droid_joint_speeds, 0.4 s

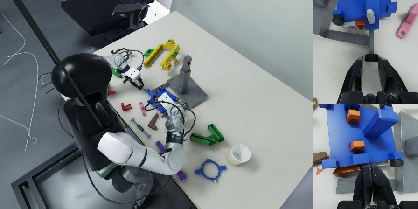R joints -48 -45 40 -7 7 28 45, 321 -43 37, 34 61 -72, 92 -6 39, 0. L joints -33 70 -28 -4 -20 12 -56, 284 141 45, 26 -60 -76, -97 -12 -23, 21. Camera -35 -357 824, 34 40 -85, 76 -65 0

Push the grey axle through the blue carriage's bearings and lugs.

[0.00, 0.00, 0.00, 0.00, 0.00, 0.00, 0.00, 1.00, -0.08, -0.07, -0.06, -0.09, 0.02, 0.16, 0.05, 1.00]
